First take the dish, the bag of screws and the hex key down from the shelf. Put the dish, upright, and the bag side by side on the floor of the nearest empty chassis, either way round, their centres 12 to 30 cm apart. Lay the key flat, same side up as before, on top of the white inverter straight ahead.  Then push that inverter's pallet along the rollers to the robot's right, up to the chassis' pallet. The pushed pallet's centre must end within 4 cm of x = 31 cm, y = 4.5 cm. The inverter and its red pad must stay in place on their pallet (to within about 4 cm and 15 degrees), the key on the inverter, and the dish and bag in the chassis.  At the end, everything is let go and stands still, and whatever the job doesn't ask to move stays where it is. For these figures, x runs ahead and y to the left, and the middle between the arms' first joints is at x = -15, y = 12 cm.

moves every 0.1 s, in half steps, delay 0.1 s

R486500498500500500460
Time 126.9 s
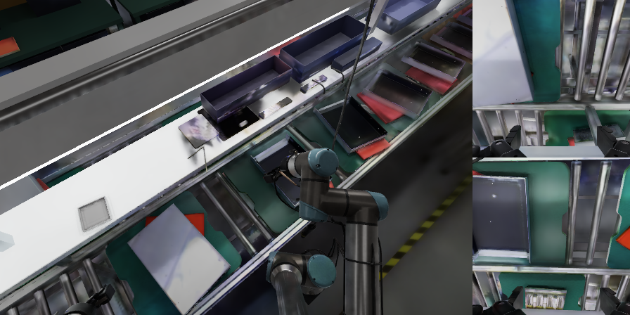C559 R536713362472587540421502439087 L395713254470587539420500439088

R472502495500500500460
R431504488500502500460
R395506481
R352510472500504502460
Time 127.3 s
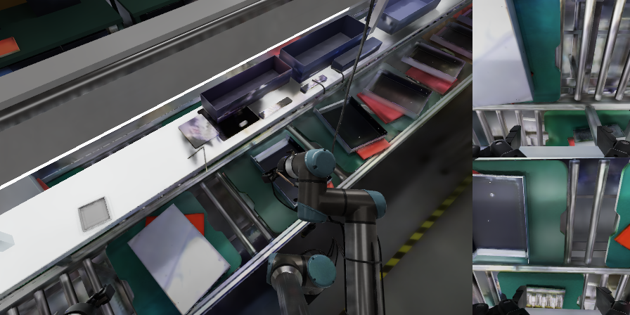C559 R533713362472587540421502439074 L395713254470587539420500439088

R319512466502506502460
R295512459502506502472
R282512458502508502477
R274510455504506502479
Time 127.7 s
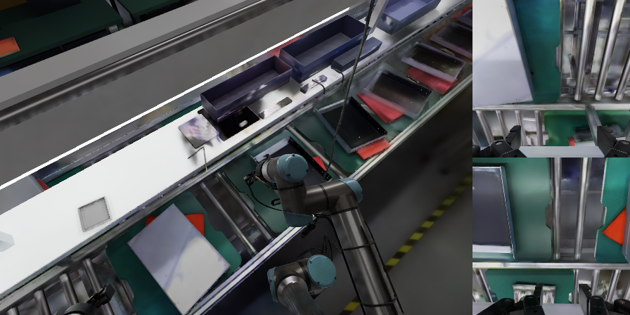C559 R513715358472587540420502441040 L395713254470587539420500439088

R270510454504506502489
R268512452504506502500
R268512452504506502500
R268512452502508502500
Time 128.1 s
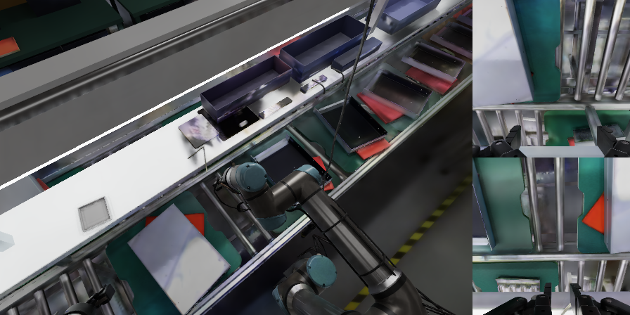C559 R490716354473587541418502443025 L395713254470587539420500439088

R268512452502508502500
R268512452502508502500
R268514452502506502500
R268514452502506502500
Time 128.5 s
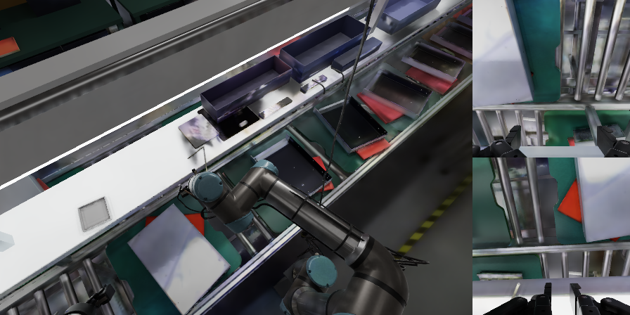C559 R459717348474586543416502445024 L395713254470587539420500439088

R268514452502506502500
R268514452502506502500
R270516452502506502500
R270516454502506502500
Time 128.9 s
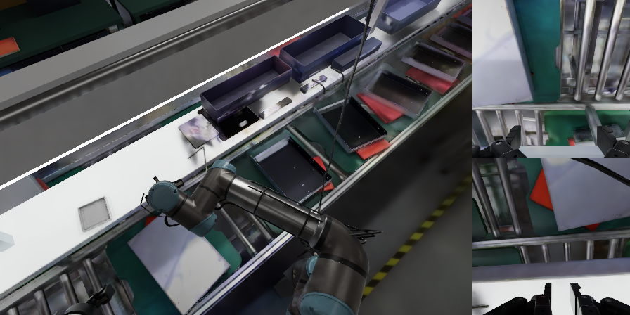C559 R431719343474586544415501448024 L395713254470587539420500439088

R270516454502506502500
R278516455502506502500
R286516456502506502500
R311514461502506502500
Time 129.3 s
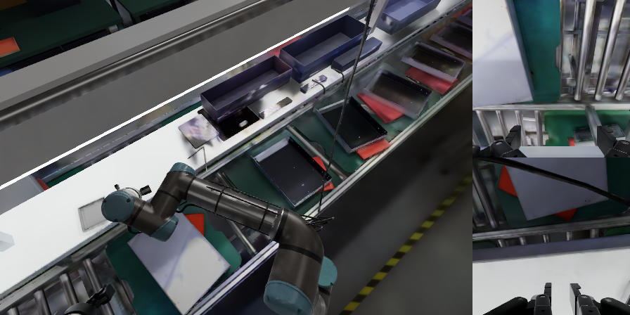C559 R403720337474585545414501450024 L395713254470587539420500439088

R335512466
R374510473
R408508479
R441508487
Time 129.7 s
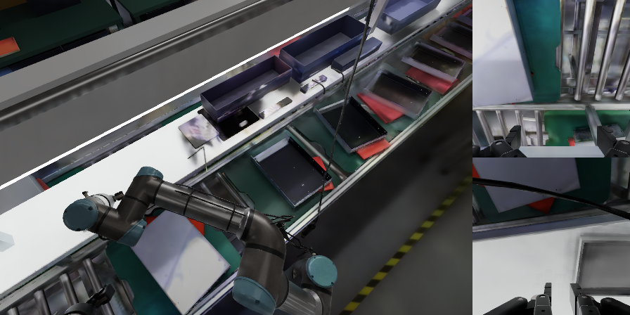C559 R383722333475585546413500452024 L395713254470587539420500439088

R465506492
R482504496
R490502497
R496502498
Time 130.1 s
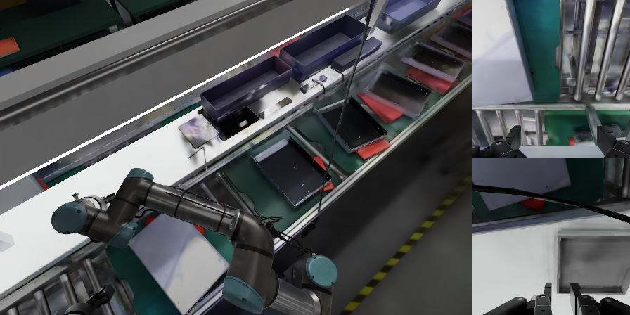C559 R378722332475585547412500452024 L395713254470587539420500439088

hold
hold
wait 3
R507504495492500497495
R516508488487498492495
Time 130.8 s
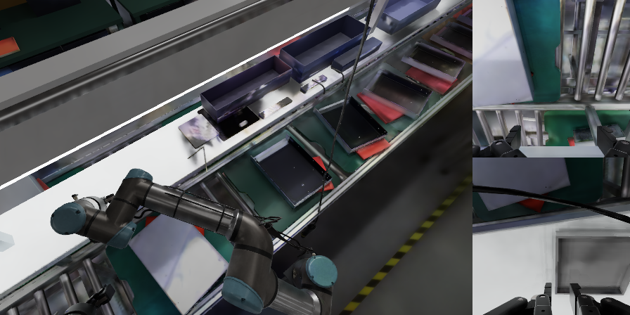C559 R377722332475585547412500452024 L395713254470587539420500439088

R518518484483496492495
R520528484483496490490
R516532488487496492500
R511530493491498495500
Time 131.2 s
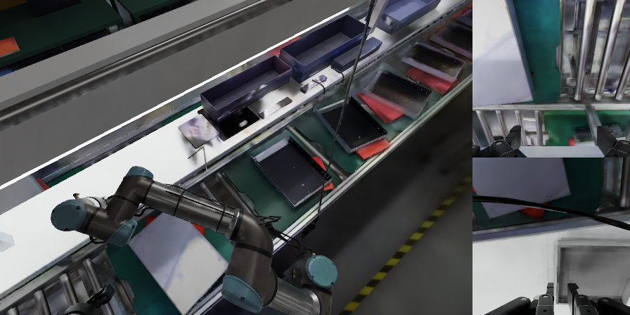C559 R378724330477588542413500451019 L395713254470587539420500439088

R508520497494498497500
R506512499496500500504
R504504500498500500505
R504500500500500500505
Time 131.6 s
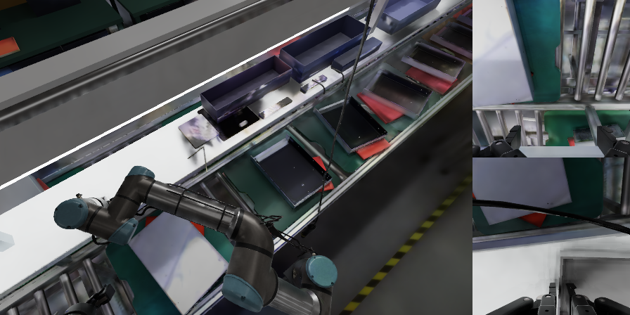C559 R380728329478590538413500450014 L395713254470587539420500439088

R502498502500500500505
R502496502
R502496502
R502496502
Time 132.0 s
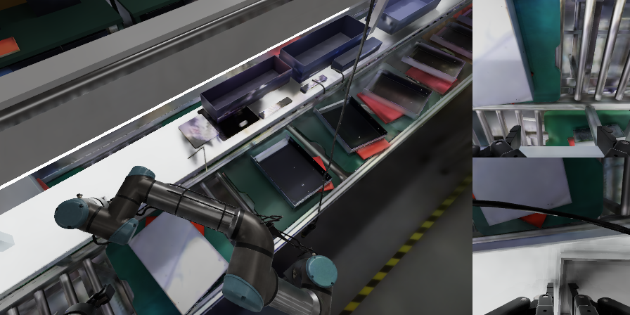C559 R380728329479590538413500450019 L395713254470587539420500439088

hold
hold
hold
hold
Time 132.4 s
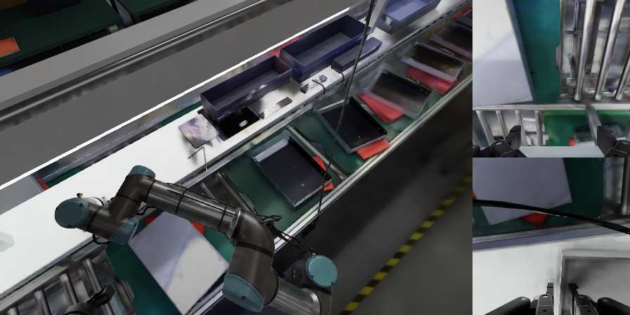C559 R380728329478590538413500450019 L395713254470587539420500439088

hold
R500502500500500500481
R498502500500500500481
R498502500500500500481
hold
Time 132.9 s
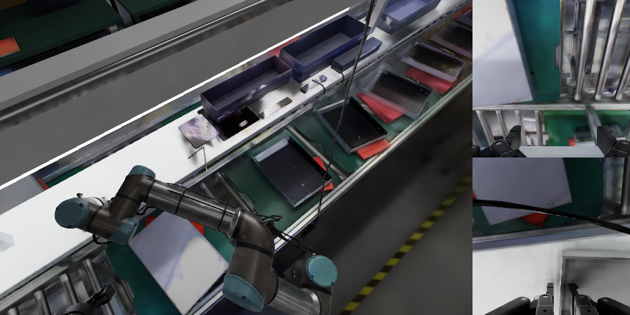C559 R380728329478590538413500450016 L395713254470587539420500439088

R498492500500500500487
R498484500
R500468500
R500458500
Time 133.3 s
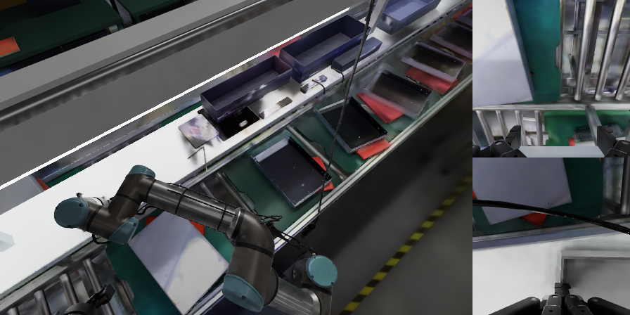C559 R380727329478590538413500450003 L395713254470587539420500439088

R500458500
R500462500
R500474500
R500484500
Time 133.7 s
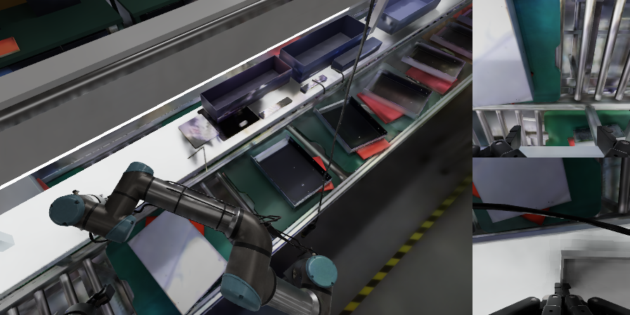C559 R380722329478590538413500450003 L395713254470587539420500439088

R500492500
hold
hold
hold
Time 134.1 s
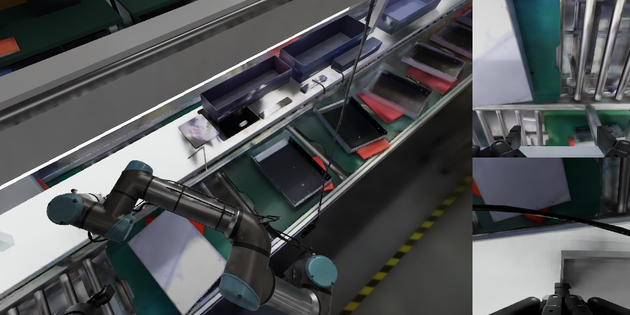C559 R380720329478590538413500450002 L395713254470587539420500439088

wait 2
R512502501500502500498
R526502503500504500498
R568498508500512500498
R607492513500520502498
